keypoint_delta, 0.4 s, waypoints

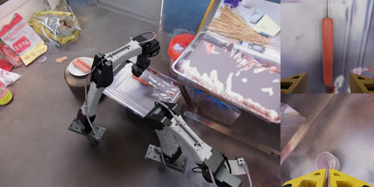R 372 853 210, 65 64 40, 20 37 -91, 2. L -8 856 726, -11 98 14, 56 -5 83, 41. Camera 1208, 0 83 56, 100 0 0

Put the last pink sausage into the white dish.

R507559519496506498494503507 L505565507487503483492495490
